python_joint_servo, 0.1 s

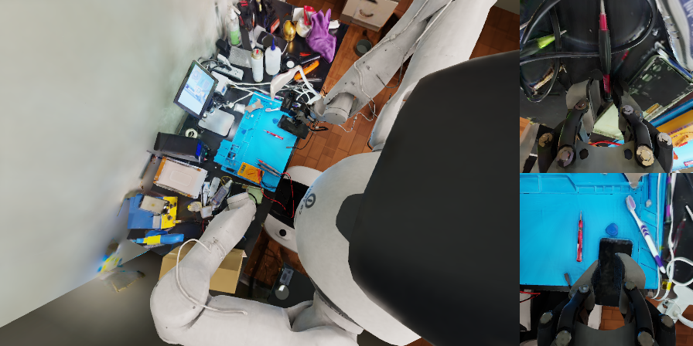R joints -104 21 52 -140 15 34 -17, 263 -331 117, 58 5 -81, 9 -100 0, 17. L joints -9 -76 52 -104 -130 20 39, 300 127 11, 13 7 -99, 71 -70 4, 12. Camera 236 33 895, 5 -10 -99, -90 -44 0
right.servo_j([-1.813, 0.368, 0.900, -2.438, 0.259, 0.599, -0.295])
right.gripper.move(0.017)
left.servo_j([-0.152, -1.329, 0.905, -1.813, -2.274, 0.342, 0.683])
left.gripper.move(0.012)

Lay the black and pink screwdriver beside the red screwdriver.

left.servo_j([-0.180, -1.320, 0.899, -1.848, -2.292, 0.345, 0.696])
left.gripper.move(0.000)
